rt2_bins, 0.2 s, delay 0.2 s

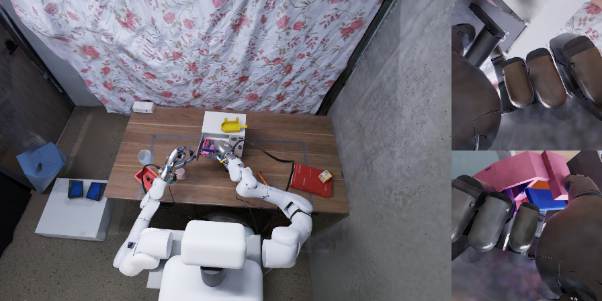R 517 99 282, 9 55 -83, -99 14 -1, 29, tips -62 -143 232, -63 -184 231, -25 -141 141, -5 -144 132, 11 -151 128. L 513 174 263, 30 -94 -17, 95 30 0, 13, tips -66 152 213, -68 177 217, -35 149 126, -21 153 116, -2 162 108. Camera -126 -21 1383, 52 2 -86, 7 -100 2

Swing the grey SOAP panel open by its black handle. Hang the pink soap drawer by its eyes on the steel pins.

0 128 128 128 129 129 128 125 126 132 129 127 126 128 128 128 128 128 128 128 128 128 128 128 128 128 128 128 128 224 128 128 128 128 128 128 128 128 128 128 128 128 128 128 128
